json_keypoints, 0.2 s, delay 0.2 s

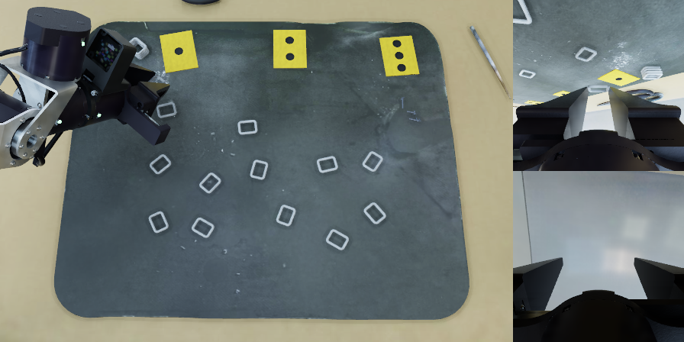R 233 -359 174, 98 -19 2, 19 97 -12, 88. L 354 123 53, 53 -48 -70, 67 74 0, 24. Camera -7 -5 706, 35 0 -94, -1 -100 -1
{"right": {"points": [115.1, -336.1, 171.4, 222.7, -411.2, 180.9, 243.1, -306.2, 167.5]}, "left": {"points": [290.0, 181.0, 136.8, 368.6, 139.6, 53.2, 338.9, 107.0, 53.0]}}

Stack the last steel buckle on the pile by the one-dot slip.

{"left": {"points": [315.1, 194.4, 131.8, 390.9, 150.3, 47.8, 365.4, 122.7, 47.7]}}
